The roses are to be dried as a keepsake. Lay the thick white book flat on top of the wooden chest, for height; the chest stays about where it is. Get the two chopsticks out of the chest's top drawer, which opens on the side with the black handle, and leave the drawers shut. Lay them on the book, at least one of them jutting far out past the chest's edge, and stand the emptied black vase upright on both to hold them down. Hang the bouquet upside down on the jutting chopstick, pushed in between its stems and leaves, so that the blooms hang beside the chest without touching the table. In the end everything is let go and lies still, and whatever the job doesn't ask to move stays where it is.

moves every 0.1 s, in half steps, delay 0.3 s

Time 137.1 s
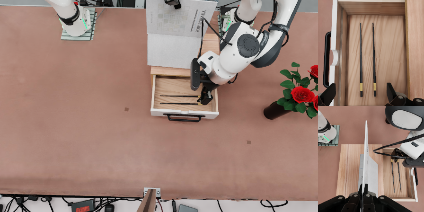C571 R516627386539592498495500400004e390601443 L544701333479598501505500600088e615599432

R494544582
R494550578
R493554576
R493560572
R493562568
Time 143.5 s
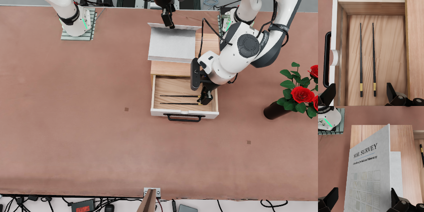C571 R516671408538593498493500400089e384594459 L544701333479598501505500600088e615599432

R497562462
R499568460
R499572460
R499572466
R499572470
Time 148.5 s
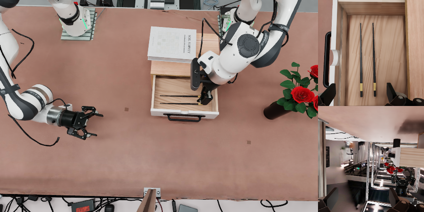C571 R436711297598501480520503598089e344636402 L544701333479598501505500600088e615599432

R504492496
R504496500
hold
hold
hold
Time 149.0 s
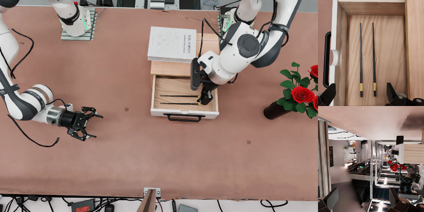C571 R436709295597500476524500597089e344636402 L544701333479598501505500600088e615599432

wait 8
L494520496500500492460
L490538492500498484460
L486566486499498474460
L480586478497496466460
L477596472497496468474
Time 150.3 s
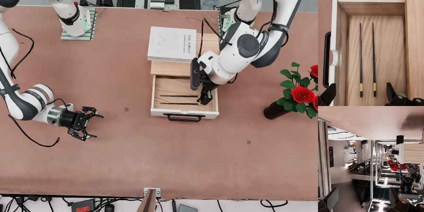C571 R437709296597500476524499597089e344636402 L543702334480598501505500600079e614600431

L479598468499494472480
L487592470500496480494
L497582470498496486500
L501564472496496492500
L504550476496496494500
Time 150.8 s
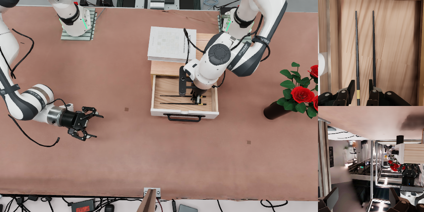C571 R437709296597500476524499597089e344636402 L540717334495600501505499600028e609605424

L504538480496498494500
L502534482494498494500
L502522484494498494500
L502516484494498494500
L502508486494498494500
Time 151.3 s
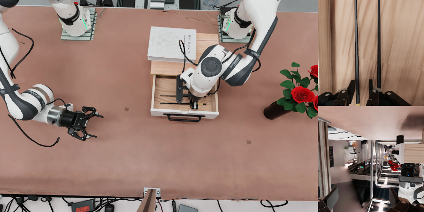C571 R437709296597500476524499597089e344635402 L540729332497600503504498600028e606610418

L502504486494498492500
L502504488494498492500
L502504488496498494500
L500504490
L500504490
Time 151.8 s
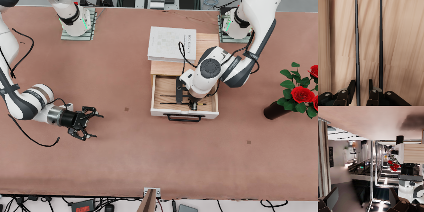C571 R437709296597500476524499597089e344635402 L540730332498600502504498600028e606611417

L500502492
L500502494
hold
hold
L500500498500500500472
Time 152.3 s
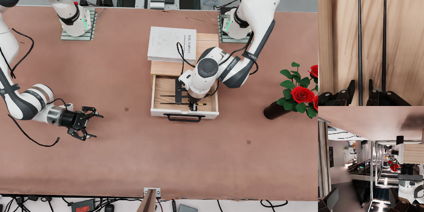C571 R436709296597500476524500597089e344635402 L540731331500600500503500600028e605612417

L500500498500500500472
L500500498500500500473
L500502502500500500489
L502502506502500498493
L502502506502500498493
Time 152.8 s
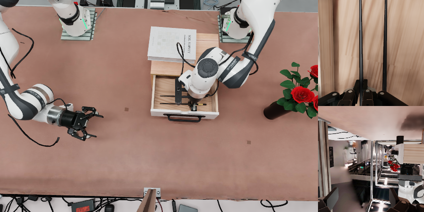C571 R436709296597500476524500597089e344635402 L540731330500600500503500600006e605612417

L502502506502500498493
L502502506
L502502506
L502502506
L502502506
L502478504
L502456504
L500420502
L498388500
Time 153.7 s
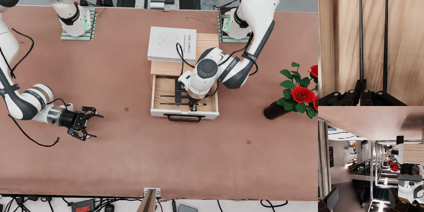C571 R436709296597500476524500597089e344635402 L540731330500600500503500600006e605612417

L490364510
L484350524
L451372567498500506493
L418398604498498508493
L391426634500494508493
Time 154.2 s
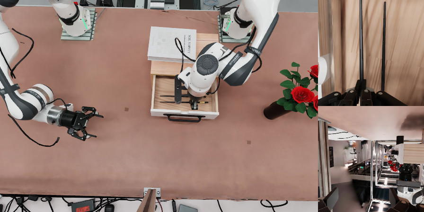C571 R436709296597500476524500597089e344635402 L540719329503600501503499600006e605610419

L379446648502492508493
L381450652502486506493
L389448648502480506493
L401440648502474506493
L409432648502470508493
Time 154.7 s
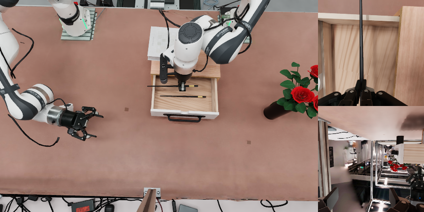C571 R436709296597500476524500597089e344635402 L520704349503600499500501600006e603604429

L423432640502470508493
L435434631502472508493
L450442613502476506493
L460452597504478506493
L470466579504480506493
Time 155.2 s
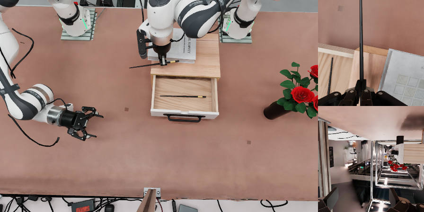C571 R436709296597500476524500597089e344635402 L500696374503600498483502598006e598602437

L473476567504480508493
L483500546506486508493
L493520532506492508493
L498530522506496508493
L496534516504498508493
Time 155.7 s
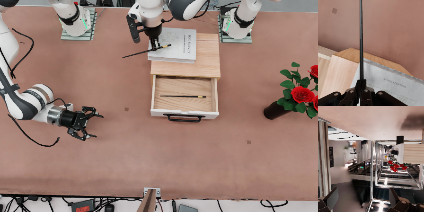C571 R436709296597500476524500597089e344635402 L494693387503600498471503596006e597601441

L492532512504498510493
L490526510504498510493
L490514508504498510493
L492504506502498508493
L492502506502498508493
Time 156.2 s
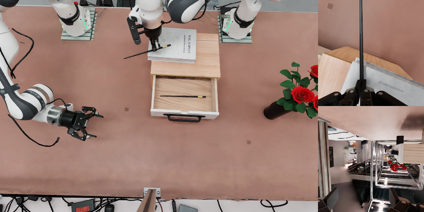C571 R436709296597500476524500597089e344635402 L494699389504600499470503595006e596601441

L492504506502498508493
L492502506502498508493
L492502506502500508493
L494502506504500508493
L498502508504500506493
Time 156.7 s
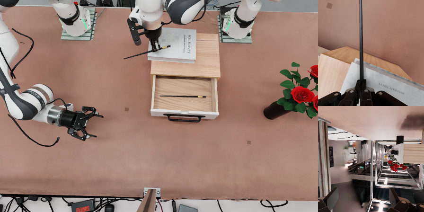C571 R436709296597500476524500597089e344635402 L494700389503600499469502595006e596601441

L502502508
L502502508
L504502508
L504502508
L504502508
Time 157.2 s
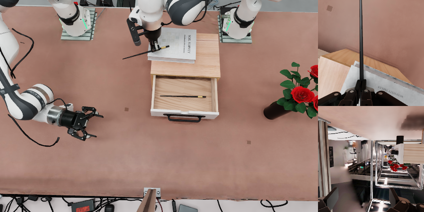C571 R436709296597500476524500597089e344635402 L493700389501600499468501595006e596601441

L504502506
L504502506
L504502506
L504502506500500498521
L506502506500500498521
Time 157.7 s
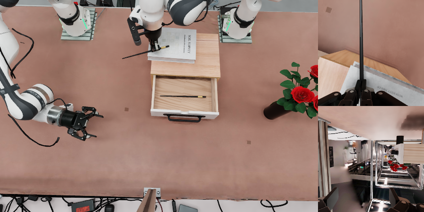C571 R436709296597500476524500597089e344635402 L493700389499600500469500595006e597601441

L506502506500500498521
L506502500500500498510
L508502492
L508502492
L508502492
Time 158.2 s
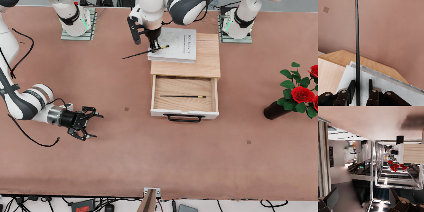C571 R436709296597500476524500597089e344635402 L492700391499600501469499595027e597601441

L508502492
L508502492
L508502492
L508502492
L508480492
L508458494
L516434484498504496500
L520410476498508498500
L545422439498516498500
L570446407498520498500
L594480382500524498500
L604504374500526498500
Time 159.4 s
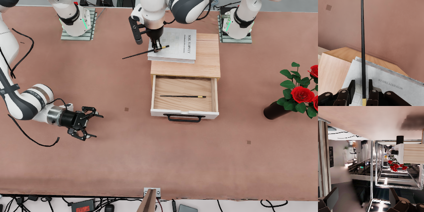C571 R436709296597500476524500597089e344635402 L496696388501600500471500596027e598600442

L608524382502528498500
L604532390500530502500
L600534394500528506500
L598534392498522508500
L592532396498516508500
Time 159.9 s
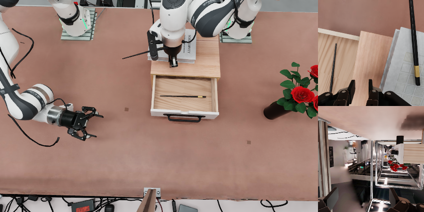C571 R436709296597500476524500597089e344635402 L517697365505600500487500599027e604599439

L582530398498514508500
L549540425500510508500
L515552450500508506500
L487566472500504506500
L472576485
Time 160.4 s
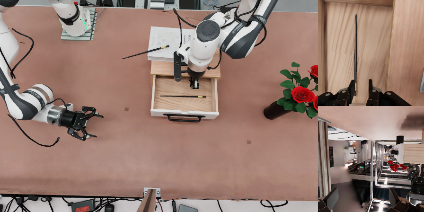C571 R436709296597500476524500597089e344635402 L540707346503600500500500600027e609600434

L470576487
L474572485
L478556480
L480542478494502498500
L482530476494502498500
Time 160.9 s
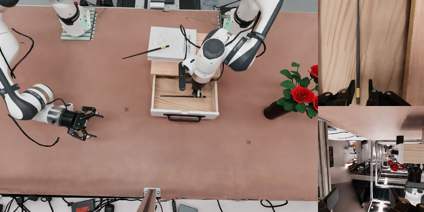C571 R436709296597500476524500597089e344635402 L543721344500600502501498600027e609603429

L480524476492504498500
L480514478492502498500
L480514478492502498500
L482514478494502498500
L482514480494502498500
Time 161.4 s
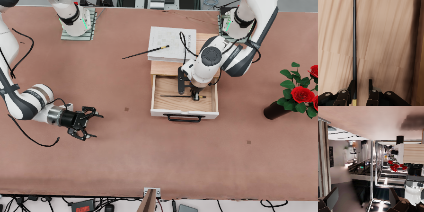C571 R436709296597500476524500597089e344635402 L543729344499600503501497600027e608605425

L482514480494502498500
L482514480494502498500
L482514480494502498500
L482514480494502498500
L482514480494502498500
L482514480494502498500
L482514480494502498500
L482514480494502498500
L482514480494502498500
L482514480494502498473
L482514480494502498473
L482514480494502496473
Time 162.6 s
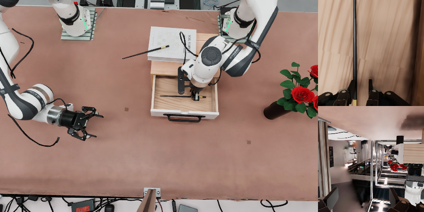C571 R436709296597500476524500597089e344635402 L543729344499600503501497600027e608605425

L482516488496502496490
L482514490
L482514490
L482514490
L482514490
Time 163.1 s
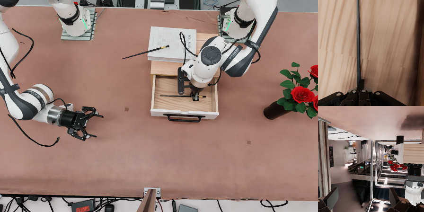C571 R436709296597500476524500597089e344635402 L543729342499600501502499600000e608605425

L482514490
L482514490
L482514490
L482490490
L482468490
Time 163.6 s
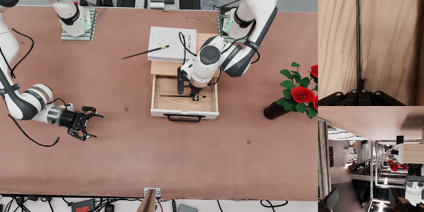C571 R436709296597500476524500597089e344635402 L543729342500600500502500600000e608605425

L482434490
L484400492
L484366500
L484340512
L469344563500496502500
L456358609500494502500
L443380647500490502500
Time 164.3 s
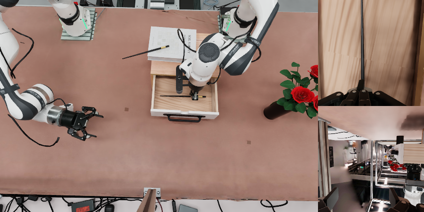C571 R436709296597500476524500597089e344635402 L541719341501600500503500600000e608603428

L439396669500486502500
L441410675500480502500
L445418673500474500500
L445430671500468500500
L445438669500466502500
